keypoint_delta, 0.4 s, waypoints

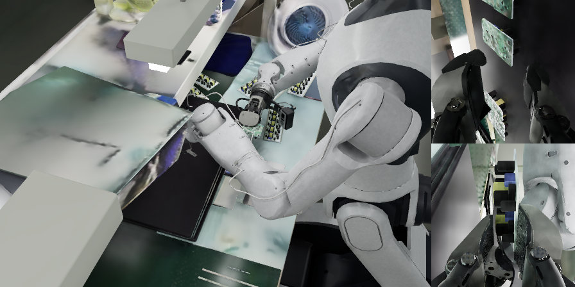R 95 884 923, -33 0 -95, -1 -100 0, 17. L -203 950 931, -76 57 30, 54 82 -20, 30. Camera 1044, 0 72 70, 100 0 0

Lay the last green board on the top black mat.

R500500500500484500500517500 L511484450516484556522471561
